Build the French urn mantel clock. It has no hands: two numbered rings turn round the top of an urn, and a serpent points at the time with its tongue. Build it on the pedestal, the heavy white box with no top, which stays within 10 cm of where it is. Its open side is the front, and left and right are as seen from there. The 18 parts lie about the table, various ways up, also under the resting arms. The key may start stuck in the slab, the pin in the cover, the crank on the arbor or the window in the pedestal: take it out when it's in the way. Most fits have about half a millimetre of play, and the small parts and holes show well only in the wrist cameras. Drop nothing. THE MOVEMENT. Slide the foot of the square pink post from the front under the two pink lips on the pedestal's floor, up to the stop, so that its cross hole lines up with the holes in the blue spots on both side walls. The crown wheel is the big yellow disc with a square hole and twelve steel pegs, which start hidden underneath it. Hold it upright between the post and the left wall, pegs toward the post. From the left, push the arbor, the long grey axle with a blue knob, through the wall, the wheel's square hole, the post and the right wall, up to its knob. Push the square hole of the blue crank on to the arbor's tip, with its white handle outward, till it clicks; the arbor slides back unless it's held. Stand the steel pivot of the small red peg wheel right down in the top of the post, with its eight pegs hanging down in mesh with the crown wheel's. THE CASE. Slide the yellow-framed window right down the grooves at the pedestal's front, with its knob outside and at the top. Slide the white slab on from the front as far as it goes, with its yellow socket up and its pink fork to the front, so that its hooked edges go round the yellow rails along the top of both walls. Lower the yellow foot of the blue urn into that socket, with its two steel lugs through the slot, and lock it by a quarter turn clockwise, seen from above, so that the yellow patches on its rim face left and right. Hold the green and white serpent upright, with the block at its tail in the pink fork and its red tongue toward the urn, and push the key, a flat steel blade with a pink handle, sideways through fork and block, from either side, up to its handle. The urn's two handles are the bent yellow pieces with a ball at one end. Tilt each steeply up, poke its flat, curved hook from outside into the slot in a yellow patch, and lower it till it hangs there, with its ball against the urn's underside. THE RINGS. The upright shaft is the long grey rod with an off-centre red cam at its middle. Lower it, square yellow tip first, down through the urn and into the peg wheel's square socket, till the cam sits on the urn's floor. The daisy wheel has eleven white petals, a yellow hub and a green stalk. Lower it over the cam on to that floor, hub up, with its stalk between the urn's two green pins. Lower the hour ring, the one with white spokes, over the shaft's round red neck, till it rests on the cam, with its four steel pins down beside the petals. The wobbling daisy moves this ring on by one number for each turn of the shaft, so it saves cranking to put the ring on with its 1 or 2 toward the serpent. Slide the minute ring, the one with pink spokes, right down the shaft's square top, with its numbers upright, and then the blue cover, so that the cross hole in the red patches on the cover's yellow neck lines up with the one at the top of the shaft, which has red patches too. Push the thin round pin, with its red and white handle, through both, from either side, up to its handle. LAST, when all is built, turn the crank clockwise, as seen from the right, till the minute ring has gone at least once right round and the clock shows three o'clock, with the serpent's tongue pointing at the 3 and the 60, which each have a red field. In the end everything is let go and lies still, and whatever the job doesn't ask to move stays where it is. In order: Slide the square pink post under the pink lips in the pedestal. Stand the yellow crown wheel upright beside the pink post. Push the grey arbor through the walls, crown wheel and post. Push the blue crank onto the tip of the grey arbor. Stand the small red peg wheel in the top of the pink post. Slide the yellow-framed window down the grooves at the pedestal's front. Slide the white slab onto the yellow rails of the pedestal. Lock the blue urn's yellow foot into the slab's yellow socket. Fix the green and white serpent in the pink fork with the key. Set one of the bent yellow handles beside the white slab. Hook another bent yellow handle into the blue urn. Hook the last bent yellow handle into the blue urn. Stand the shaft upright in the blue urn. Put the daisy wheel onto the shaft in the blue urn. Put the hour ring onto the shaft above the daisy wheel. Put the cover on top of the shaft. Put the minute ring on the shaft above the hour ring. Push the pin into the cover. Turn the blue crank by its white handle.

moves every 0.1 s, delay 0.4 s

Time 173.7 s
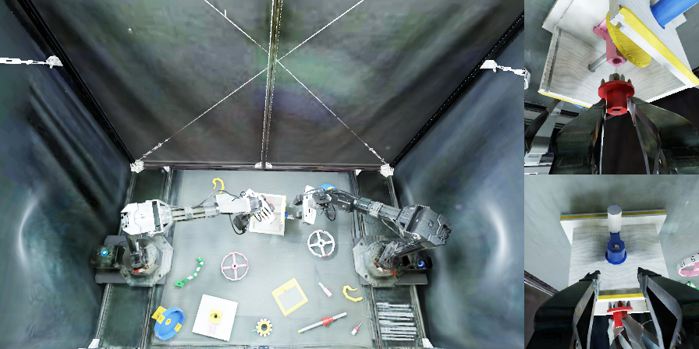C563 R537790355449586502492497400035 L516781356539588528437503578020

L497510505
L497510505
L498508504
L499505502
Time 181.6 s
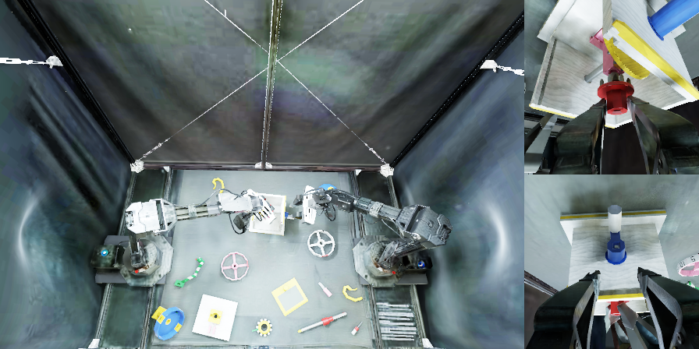C563 R537790355449586502492497400035 L515785357536589526436503577019

L500500499502501498490
L499503499
L498505500
L497506500
L497507499
L497506500
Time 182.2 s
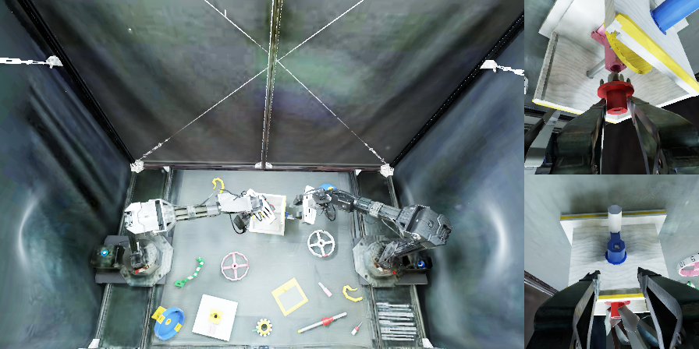C563 R537790355449586502492497400035 L516784357538588528438503578019

L497506500
L497507500
L497508500
L496509500
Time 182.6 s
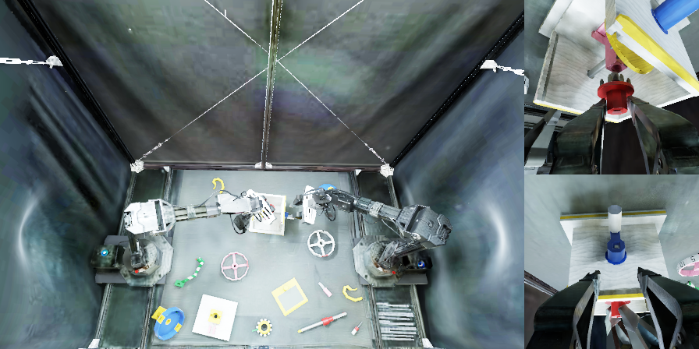C563 R537790355449586502492497400035 L516785357539588528438503578019

L496509500
L497508500
L497507499
L496508500
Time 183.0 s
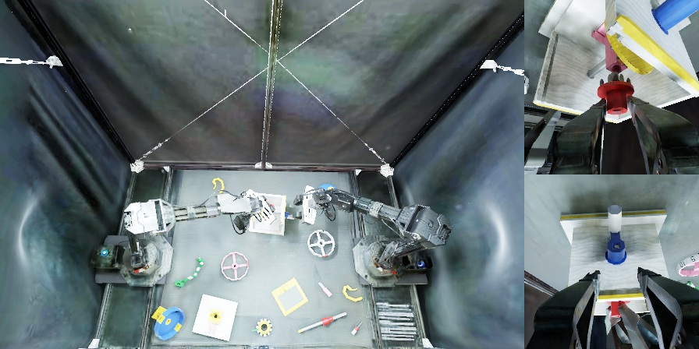C563 R537790355449586502492497400035 L516785357539588528438503578019

L496507500
L497507500
L498506500
L499505500
L499503500
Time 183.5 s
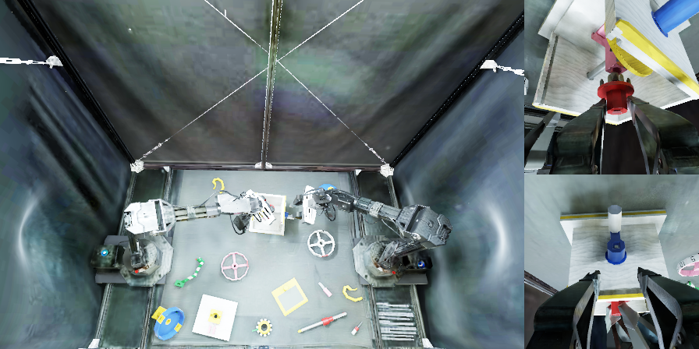C563 R537790355449586502492497400035 L516785357539588528438503578019

L500502501
L500502500
L500502500
L500502500
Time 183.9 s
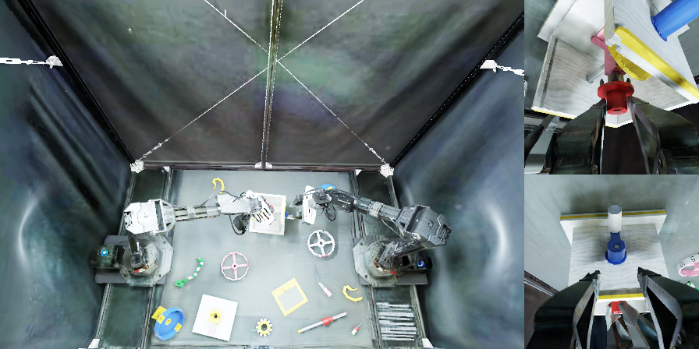C563 R537790355449586502492497400035 L516786357539588528437503578019

hold
hold
hold
hold
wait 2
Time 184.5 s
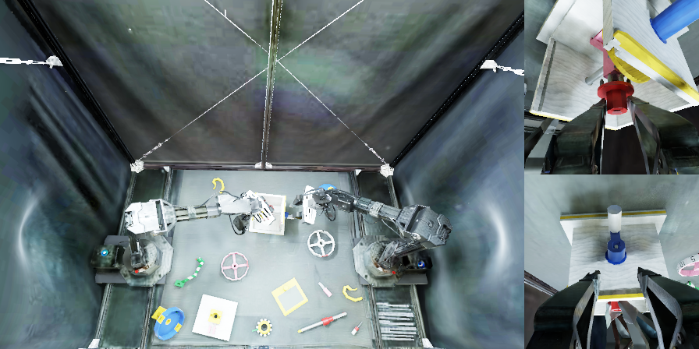C563 R537790355449586502492497400035 L515787357538588528437502578019

hold
L500501500
L500502500
L500503500
L500505500
L500504500
L500505500
L500506500
L500506499
L500503499
L499502500
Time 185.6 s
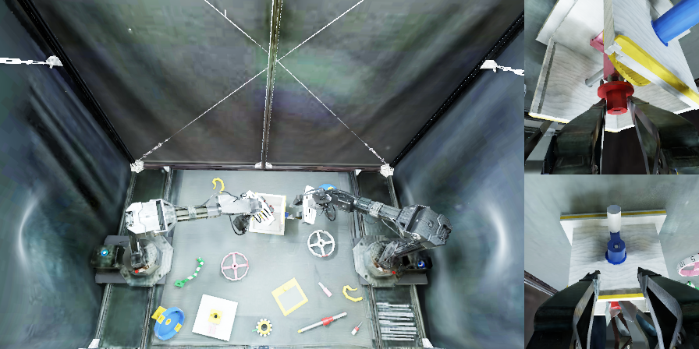C563 R537790355449586502492497400035 L516788357538588528437503578019

hold
hold
hold
hold
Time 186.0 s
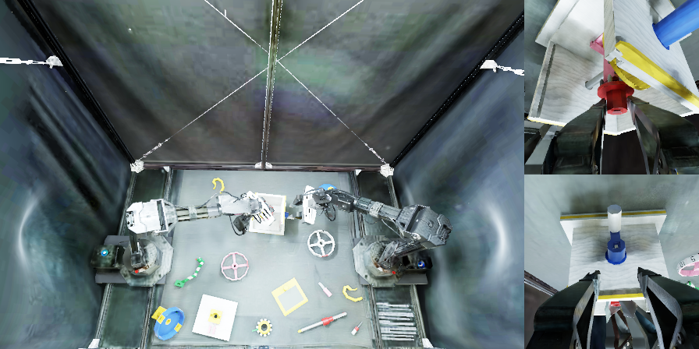C563 R537790355449586502492497400035 L516789357538588528437503578019

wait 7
R510496493500500501500 L500501500500500500514
R520491486501500502500 L500501500500500500512
R528488480502500503500 L497493498500500500508
R532489477502500503500 L495485496
R526493482 L495483496
R527497482501500502500 L493472494
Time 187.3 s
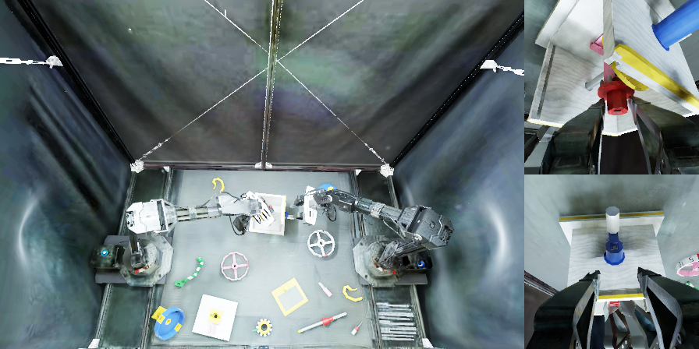C563 R539789353449586502492497400035 L515789357538588528437503578026

R530499480502500502500 L489464492
R526501483 L490466493
R515502491 L495479481498500501510
R507503497 L497491469495500505510
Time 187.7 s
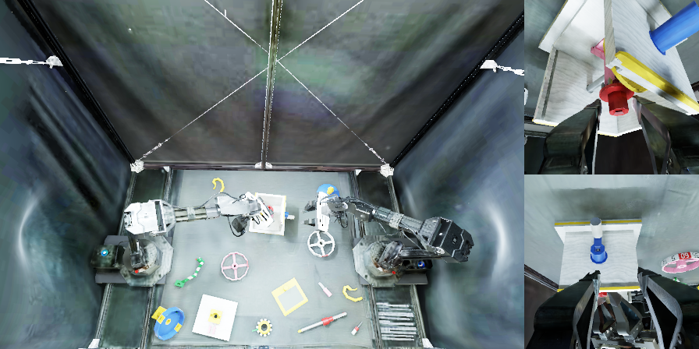C563 R548784346445584504493499400035 L514788355537589527437502578030

R503504499 L501493474496501503505
R502504500 L503490472496501503500
R502505500 L501492470495500505500
R502504500 L499494467495500506500
